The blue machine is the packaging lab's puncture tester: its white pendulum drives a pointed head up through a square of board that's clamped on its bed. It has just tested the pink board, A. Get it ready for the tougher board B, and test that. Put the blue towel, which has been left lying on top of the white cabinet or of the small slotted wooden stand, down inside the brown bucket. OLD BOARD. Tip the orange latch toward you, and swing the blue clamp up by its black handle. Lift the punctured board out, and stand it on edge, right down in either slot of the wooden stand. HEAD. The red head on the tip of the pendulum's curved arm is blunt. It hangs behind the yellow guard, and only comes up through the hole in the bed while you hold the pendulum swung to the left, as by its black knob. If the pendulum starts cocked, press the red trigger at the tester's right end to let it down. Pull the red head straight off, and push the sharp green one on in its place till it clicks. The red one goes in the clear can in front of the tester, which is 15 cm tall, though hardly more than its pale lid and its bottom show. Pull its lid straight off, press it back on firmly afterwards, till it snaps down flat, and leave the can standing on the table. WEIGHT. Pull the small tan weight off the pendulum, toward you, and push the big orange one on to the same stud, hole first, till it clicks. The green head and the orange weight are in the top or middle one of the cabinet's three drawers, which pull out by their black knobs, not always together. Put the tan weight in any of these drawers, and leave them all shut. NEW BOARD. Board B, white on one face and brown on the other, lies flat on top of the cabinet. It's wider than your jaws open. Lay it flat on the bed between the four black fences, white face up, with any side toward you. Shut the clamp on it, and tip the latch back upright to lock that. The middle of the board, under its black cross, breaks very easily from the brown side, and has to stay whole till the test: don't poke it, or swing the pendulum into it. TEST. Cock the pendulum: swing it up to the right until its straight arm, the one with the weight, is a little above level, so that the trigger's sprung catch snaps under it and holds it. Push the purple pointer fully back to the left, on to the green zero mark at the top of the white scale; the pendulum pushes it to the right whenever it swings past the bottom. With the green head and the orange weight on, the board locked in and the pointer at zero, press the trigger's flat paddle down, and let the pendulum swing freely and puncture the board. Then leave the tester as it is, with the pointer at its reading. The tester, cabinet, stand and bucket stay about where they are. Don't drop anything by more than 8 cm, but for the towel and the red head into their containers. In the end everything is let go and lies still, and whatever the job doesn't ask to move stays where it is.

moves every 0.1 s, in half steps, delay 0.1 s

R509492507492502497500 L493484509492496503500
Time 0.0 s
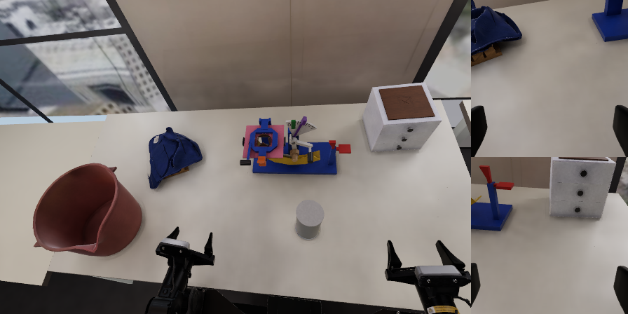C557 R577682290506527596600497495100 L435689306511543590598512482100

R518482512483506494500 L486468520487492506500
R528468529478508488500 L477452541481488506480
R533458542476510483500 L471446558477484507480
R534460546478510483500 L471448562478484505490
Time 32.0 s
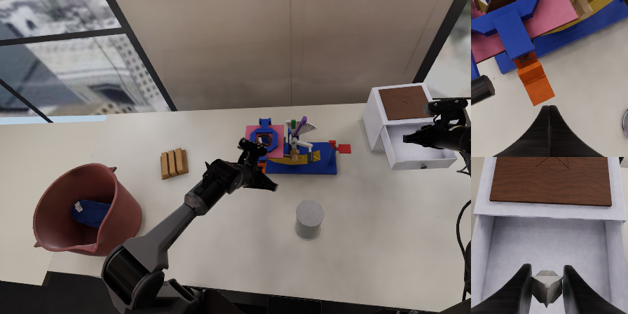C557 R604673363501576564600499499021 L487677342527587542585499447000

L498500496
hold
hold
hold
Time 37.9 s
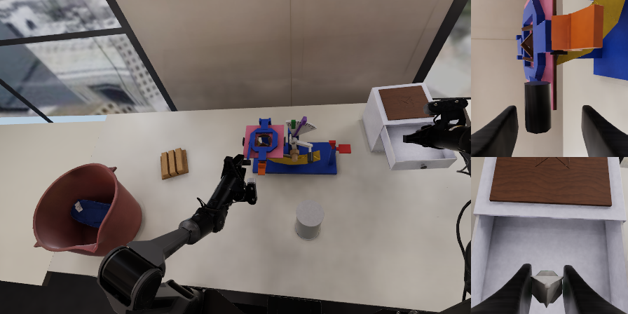C557 R604673363501576564600499499021 L474679357533531589496595468044

L501490506502500498464
L500500500498502500483
L500502500498500500483
L500500500500500500483
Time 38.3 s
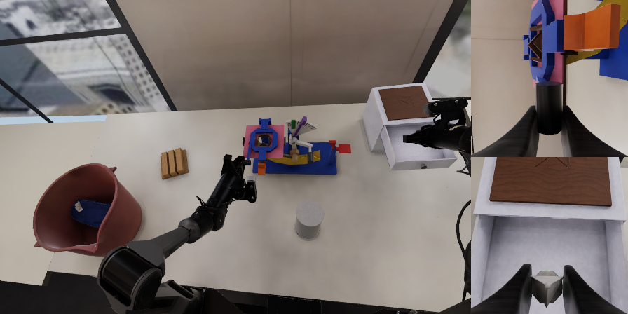C557 R604673363501576564600499499021 L474678358534530589497595470018

L500476504504500500490
L501454506508500499490
R475500493496498502490 L501428512512500499490
R448500486493496505490 L502406520520500498490
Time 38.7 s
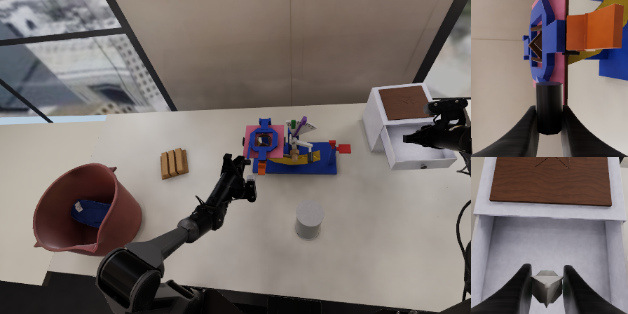C557 R604673363501576564600500499021 L474676358534530589497595469018

R425502477489494507490 L503406524522500497490
R412502472487492508490 L503414528520500498490
R412504470485494506490 L503426528516500498490
R441504479490496503490 L502454518510500499490
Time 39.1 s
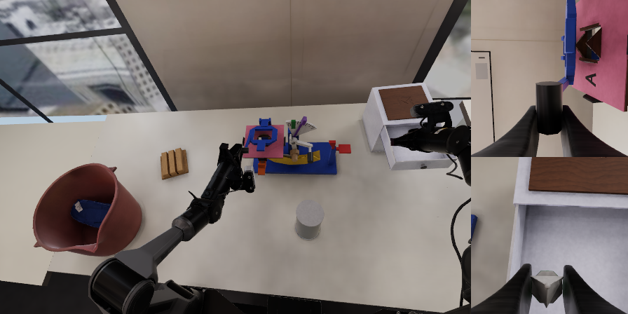C557 R594672360497579561600503501021 L474665361535522591498597477018

R441506477490496503490 L502462518508500499490
R435508476488494501490 L502460520508500499490
R420508471486494504490 L503450526510498499490
R441506479488496501490 L502462520508498499490
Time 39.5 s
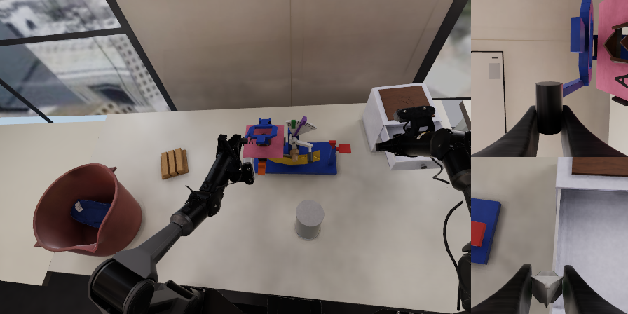C557 R582673356493583556600506503021 L475657365535517592498598482018

R439508479490496499490 L503462524510500499490
R431510480490494499490 L501458528512500499490
R419510480490494499490 L504452534512500499490
R442508483492494499490 L503464524510500499490
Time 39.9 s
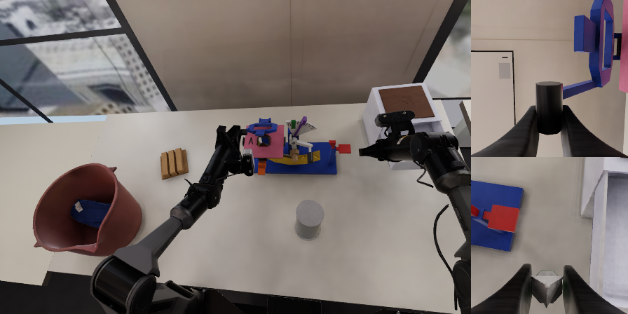C557 R570674353492586551600506506021 L475651369535513593499599486018

R442510485492496497490 L503466528510500499490
R434514486491494495490 L504464532512500499490
R418516488491494495490 L505458540512500499490
R441512493494496497490 L503468528510500499490
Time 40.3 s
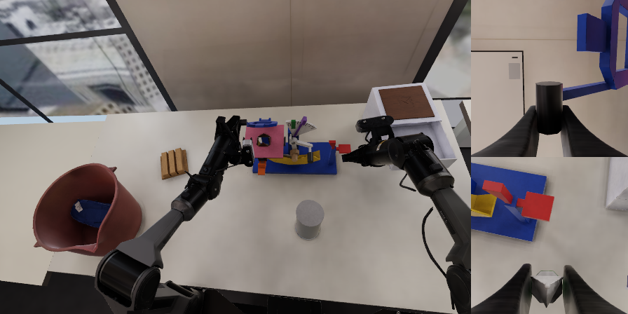C557 R559675350491588547599505509021 L476646374535509593499600491018

R441514497496496497490 L504472530510500499490
R433516498497496494490 L504470536510500499490
R419520498497496492490 L505466544512500499490
R441516499497496494490 L504474532510500499490
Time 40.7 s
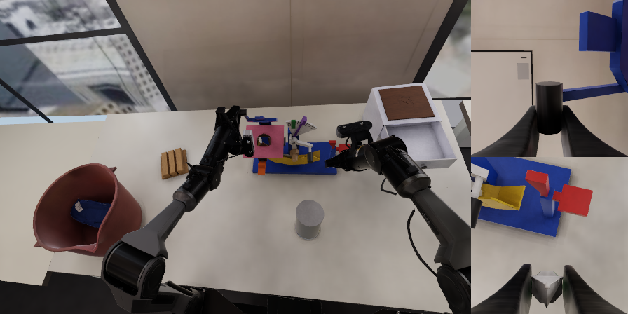C557 R548677349492589545599503511021 L477642380535505594500600495018

R444516501497498494490 L504476532510500499490
R436520502499498494490 L505476538512500499490
R421524499499498494490 L505474546514500498490
R439518499 L504480534510500499490
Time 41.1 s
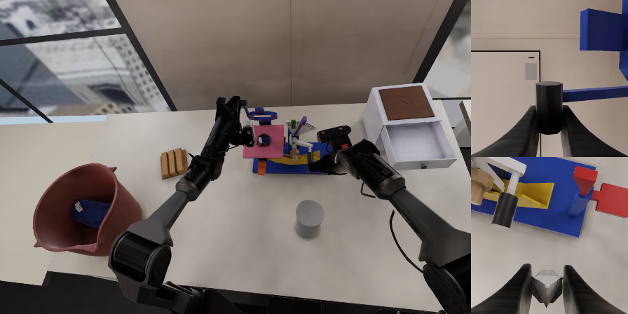C557 R537680348493590544599501513021 L477639386535501594500600499018

R441518499502498496490 L504482534510500499490
R436520500503500494490 L505482540512500499490
R423526499503500494490 L506480548514500498490
R441520499 L504486534510500499490
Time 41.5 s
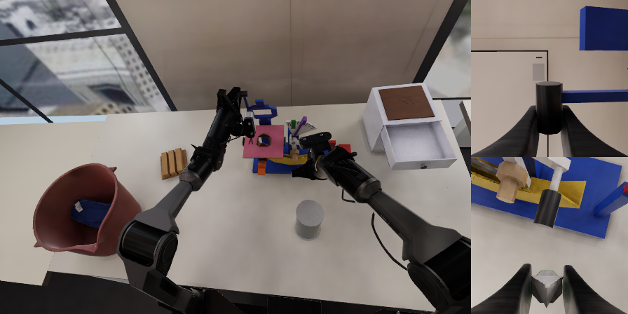C557 R526684347495589544599498514021 L478637393535496594501600504018

R441522497503500496490 L504488536510500499490
R435524496505502495490 L505490542512500499490
R423528495507502495490 L506490550514500498490
R441522497506502497490 L504492534510500499490
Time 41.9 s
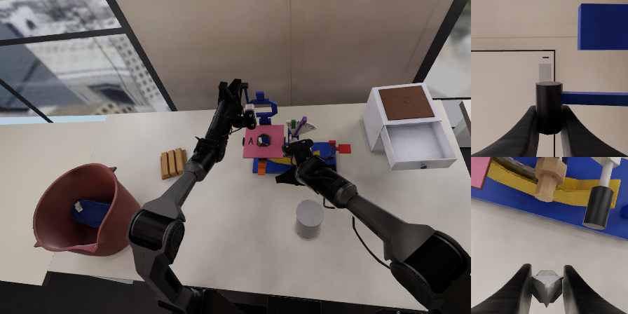C557 R516688346497589546599496513021 L479636400535492593502600508018

R443524495508502497490 L504494530508500499490
R437528495508504499490 L504496532510500499490
R425532493510504499490 L505496538510500499490
R439524495508502501490 L503496526508500499490
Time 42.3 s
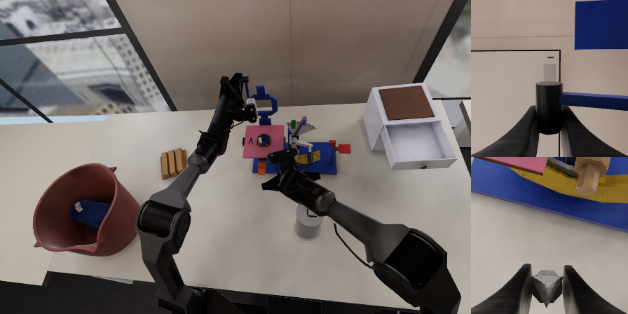C557 R508692345500588548599494512021 L480636405535489593502599511018

R441526493510504501490 L501496512
R435530492512506503490 L500494502
R426536491514508502490 L500494500
R443528493510504503490 L500494500
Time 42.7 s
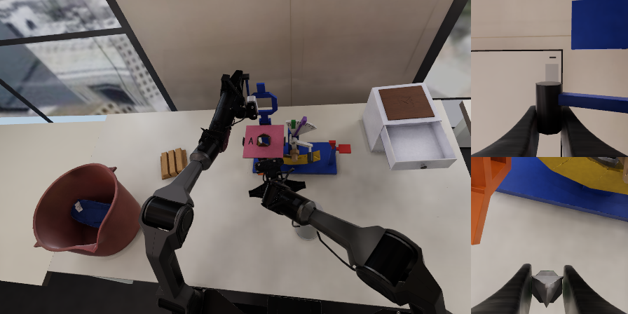C557 R496698342501585553600494508021 L480637409535487593502599513018

R445530493513506505490 L500494500
R441538491515508506490 L500494500
R434544490517512506490 L500494500
R450532490513506505490 L500494498
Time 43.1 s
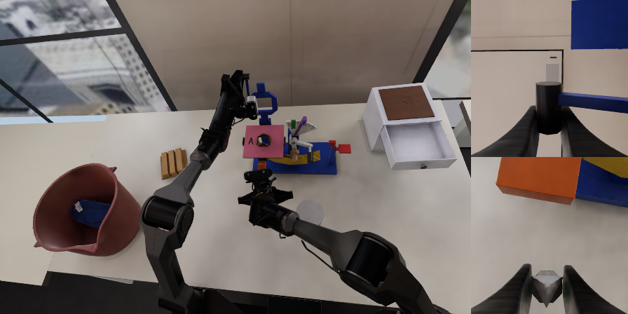C557 R487704340502581558600496503021 L480637409535486593502599514018

R463534494511504505490 L500494498
R472536499508504503490 L500496498
R478536501508506503490 L500496498
R484538500506504501490 L500496498
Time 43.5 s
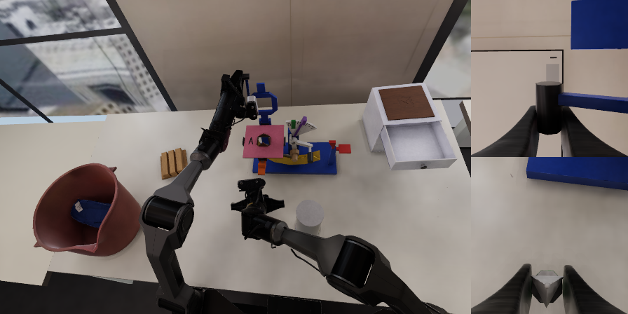C557 R482710339503578562600498498021 L480637409535486593502599514018

R486532500 L500496500
R490528501 L500496500
R494520501 L500496498
R498520500
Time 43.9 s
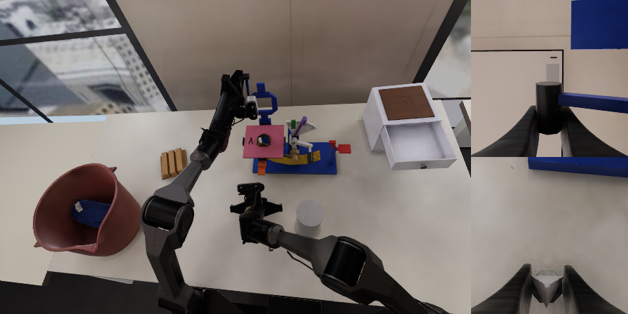C557 R480715339503577564600500496021 L480637409535486593502599514018

R498522498
R500524498
R500524498
R500526498
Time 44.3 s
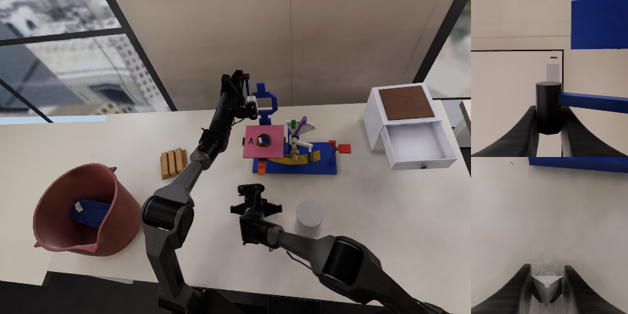C557 R480717339502577564600500496021 L480637409535486593502599514018

R500522498
R500516498
R500512498
R500510498
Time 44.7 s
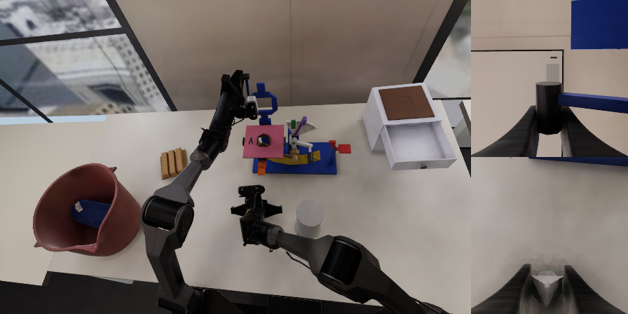C557 R480719339502577564600500497021 L480637409535486593502599514018

R500508498
R500508498
R500508498
R498506498
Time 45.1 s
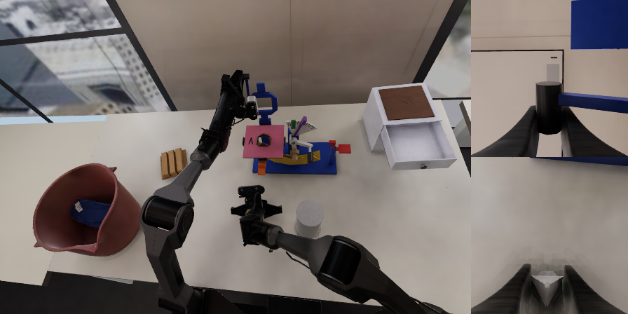C557 R480719339502577564600500497021 L480637409535486593502599514018

R500502498
hold
hold
R500502498498500500516 L500498500502500500527
R500502498498500500516 L500498500500500500527
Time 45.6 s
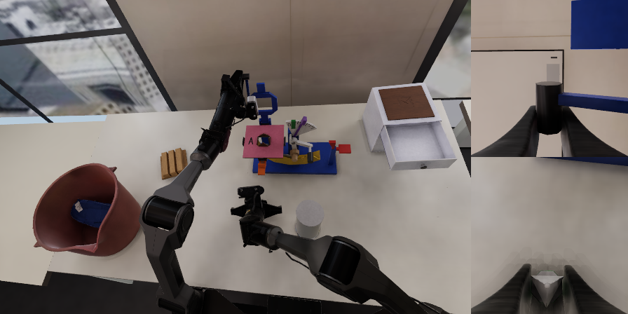C557 R480720339502576565600499498022 L480637409535486593502599515021

R500502498500500500512 L500500500500500498520
L500508502
L500512504
L500512504
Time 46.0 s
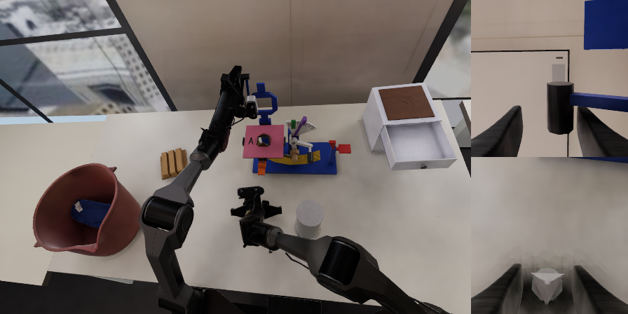C557 R480720339502577564600499498035 L480635408535483592502599517043

L500510504
R501478492 L494516481
R502458480 L487518459
R500434470500498500500 L483522440488500497500
R502416466502496500500 L479518430481500494500
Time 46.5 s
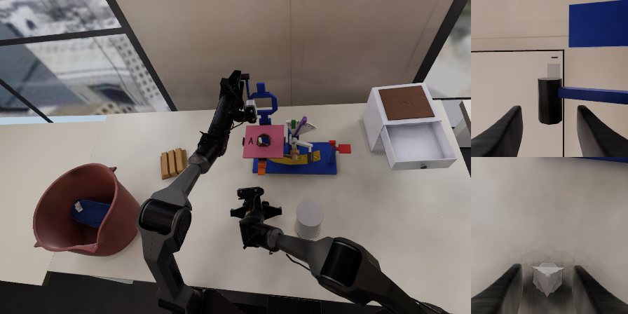C557 R479717337501577564600500498035 L479638405535486593502599514043

R503434475 L486510449483500494500
R510432483506490497500 L494514464479500494540
R517426488507484495500 L501522472473500495540
R521414489509478495500 L504528469467502496540
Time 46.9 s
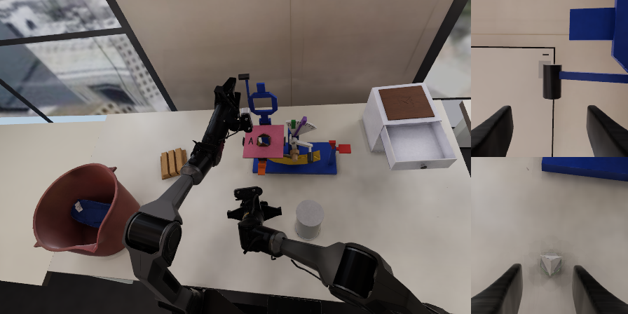C557 R479708333499576565600500502035 L476637397535492593504600507059

R512430497510482497500 L507524477475502497522
R518432500512480497540 L511526474475502497508
R529428503514478496540 L517530470473504497500
R536416502516474496540 L520534463467504496500
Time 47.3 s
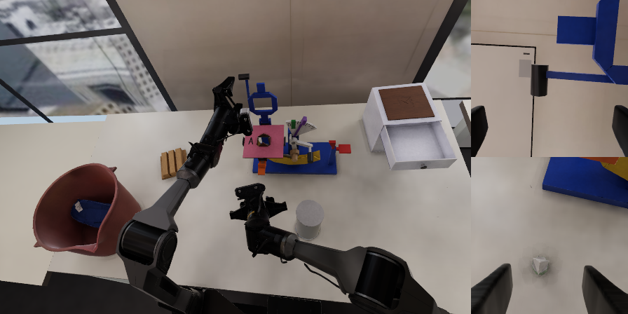C557 R483696331494573568599497513061 L476640393535506594505600492099

R527434507512480499530 L517528472475502497500
R538438512514482496517 L518528470476502499500
R550438510515480494505 L520530467474504499500
R560430511517478492500 L523534461470504500500
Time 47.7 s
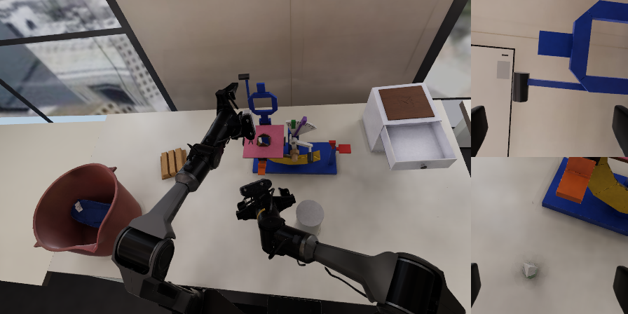C557 R488686331486569571597494525099 L479643389536518592507597478099

R544444511513484494500 L518526470476504501500
R550450512513484494500 L522524467476504501500
R562454511515482492500 L526522463474504499500
R574450511517480492500 L529522456471504497500
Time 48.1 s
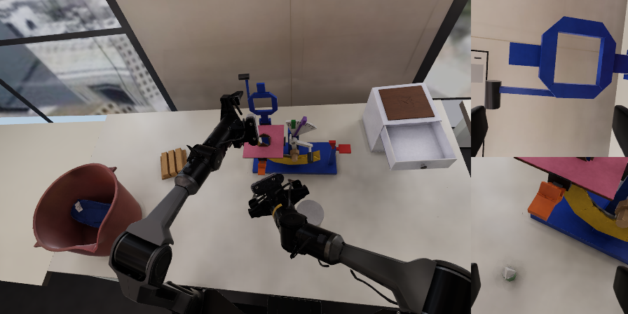C557 R496678331481565574594489534099 L481648383537531587506593464099

R554460512513486494500 L522512467480502498500
R556466509513486492500 L524514465480502500500
R567470506515486490500 L527516458478504501500
R581468506517484488500 L530522450472504501500
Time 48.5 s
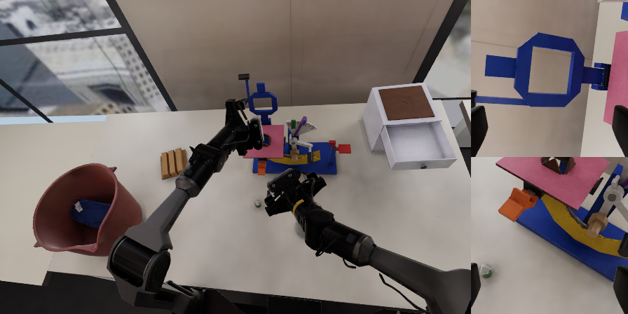C557 R506673332477561576590483541099 L484651378538543582506587452099

R559474507513488492500 L524514463480504500500
R559480503515488492500 L525516461478502499500
R568486500515486490500 L529518454476504499500
R584490498517486488500 L534522446472504499500
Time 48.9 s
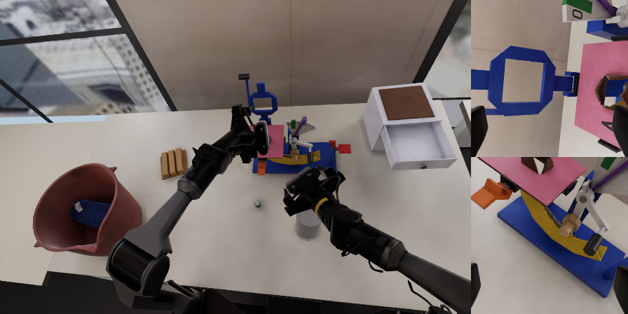C557 R517670333474557578586476546099 L488655371538553575504581441099

R561488501513490490500 L527516458478502501500
R558496497513490490500 L529518456478502499500
R566502494513488488500 L530520450476502499500
R579510488514486486500 L535526441472504501500
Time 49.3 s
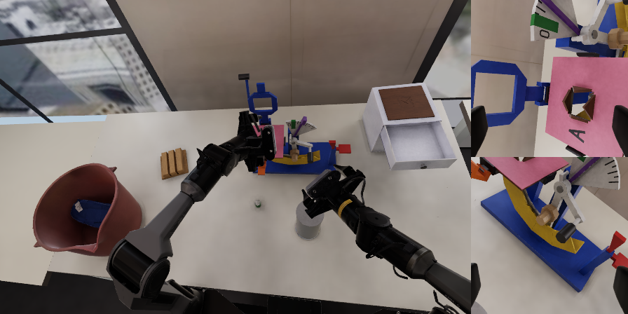C557 R529671332473554580581468549099 L492658364539563567503572431099

R556504493511488491500 L527518456478502501500
R549514488511488491500 L529518454478502499500
R552524484511486491500 L534522448474500499500
R562536478511484491500 L541528437468502500500
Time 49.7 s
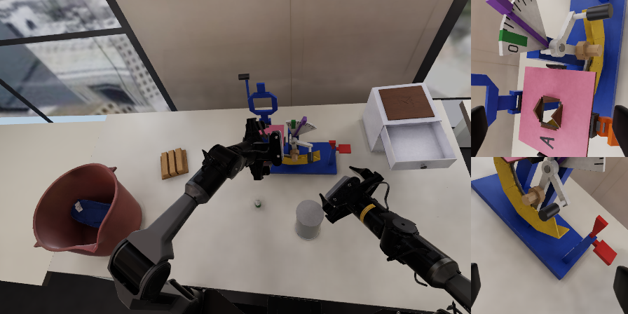C557 R540674330471552580576462553099 L496661357539571559502563423099

R542522485511488493500 L530524452476502499500
R526530483508484501500 L534532450474500499500
R519540478503480506500 L541538441468500500500
R515550472501476508500 L543540436466500500500
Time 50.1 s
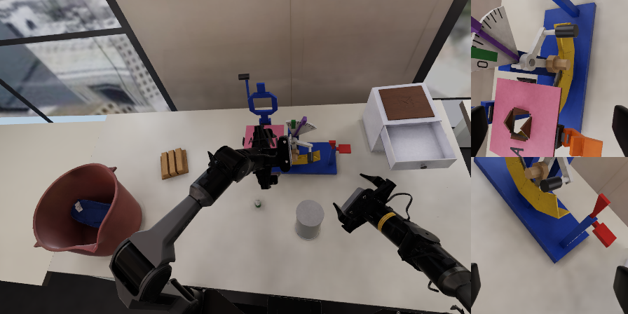C557 R547681326466551579570458558099 L501663348540577549502553415099

R496550468497472510500 L544540430464500500500
R482546468494472515500 L545540426464498500500
R477536473494474517500 L544538430466498500500
R473530473492476519500 L544538426464498500500
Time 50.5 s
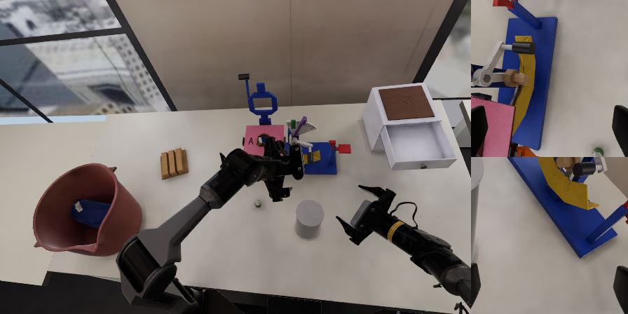C557 R547690321452551571563464569099 L508668338540585535503537407099

R468526472490476521500 L543538424462496501500
R471520473492478521500 L540536429466498500500
R470516471491478523500 L536532431466496500500
R473510473490480521500 L533528436470498502500
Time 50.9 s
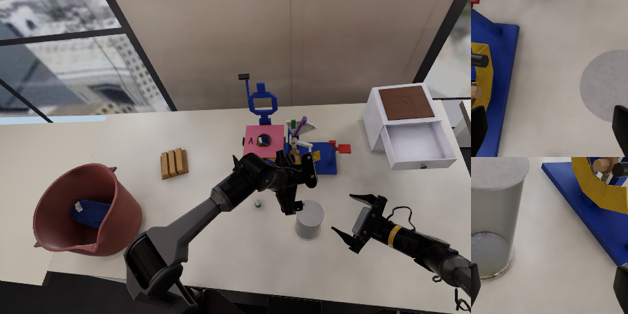C557 R542695316437549560557476579099 L514672327540589521506520402099

R475508475492484519500 L529526442472498501500
R481504480494488517500 L523522453478498503500
R482504482494490517500 L520520461482498502500
R484502482494490517500 L516516466484500502500
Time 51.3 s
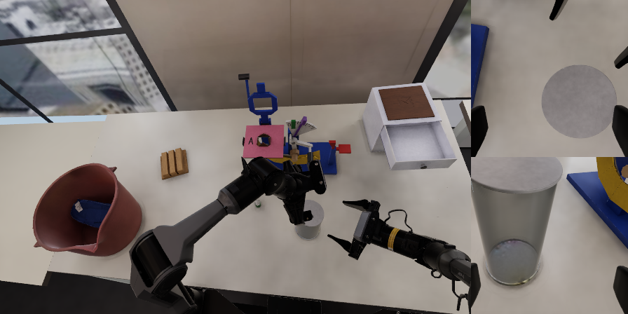C557 R538697312427545552551486585099 L517674319540591511508508401099

R484500482494490515500 L516516468484500502500
R486500484494490515500 L515516470486500502500
R490498487495494511500 L511514474488500503500
R493498489495494511500 L508512481492502503500
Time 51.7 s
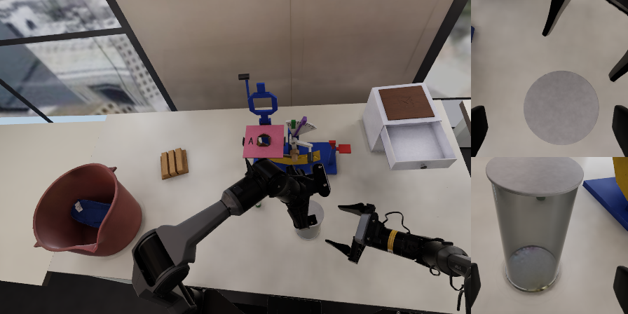C557 R535697309421542546547493588099 L519675316540592506510503401099

R493496489495494513500 L507512487494502503500
R490498487494494515500 L505512489494502503500
R493496491495496511500 L505512489494502503500
R498496496499498506500 L505512489494502503500
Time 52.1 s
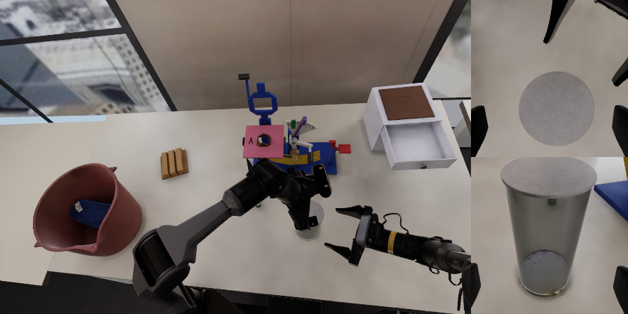C557 R534697307418539542544497590099 L519675315539592506510502401099

L505508491
L503504494
hold
hold
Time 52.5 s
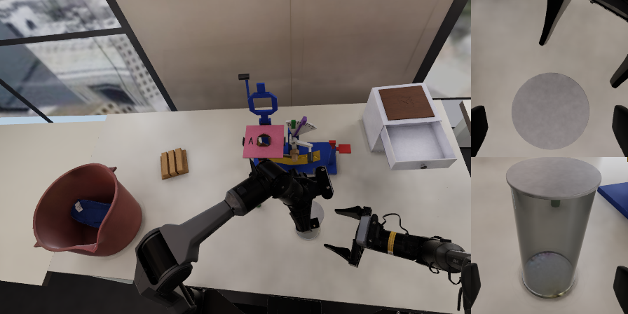C557 R534697306417538540543498590099 L520677314538592503509500400099

hold
hold
hold
hold
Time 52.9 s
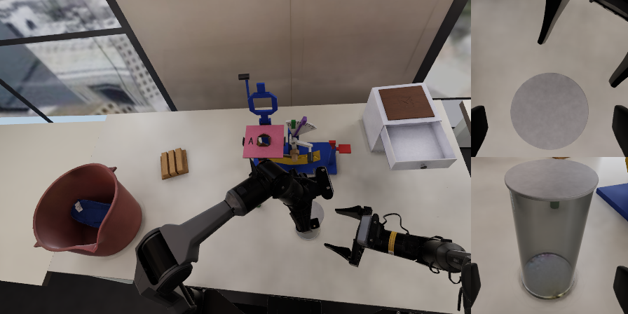C557 R534697306416537541543499590099 L520677314538592503509500400099

hold
L502522502
L504542502502500498500
L502552502
L502552502
L500540502
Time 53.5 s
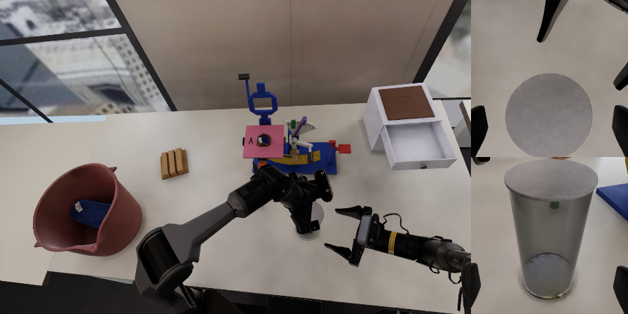C557 R534697306416537541543499590099 L520681314539592503510499401099

L500530502
L500522502
L498520502
R481506508 L498516500
